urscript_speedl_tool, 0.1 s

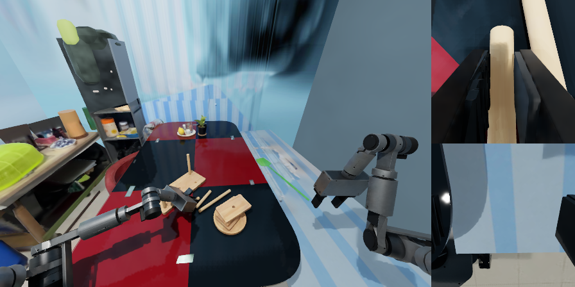R 440 491 380, -2 100 9, 100 2 1, 72. L -110 632 501, 41 76 50, 77 0 -64, 14. Base. Camera 652, 0 50 87, 100 -1 0

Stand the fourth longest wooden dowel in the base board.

speedl(in_tool([0.000, 0.000, 0.000, 0.00, 0.00, 0.00]), a=5) # right
rq_move(1) # right
speedl(in_tool([0.000, 0.000, 0.000, 0.00, 0.00, 0.00]), a=5) # left
rq_move(255) # left
set_base([0.000, 0.000, 0.00])
